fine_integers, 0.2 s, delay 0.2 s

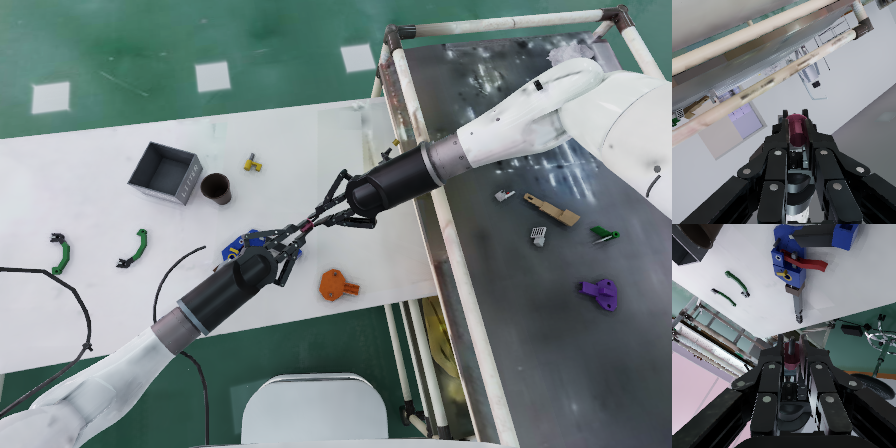R 349 3 211, -14 75 -64, -70 -54 -47, 12. L 330 24 214, 68 -71 -19, 70 54 48, 12. Camera 138 0 809, 32 -6 -95, -2 -100 5
34900,307,21072,-21890,8178,5618,1247,33004,2448,21352,10793,13972,-2211,1225

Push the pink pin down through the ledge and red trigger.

35071,-521,21600,-21891,8205,5607,1177,33004,2447,21354,10772,13981,-2205,0
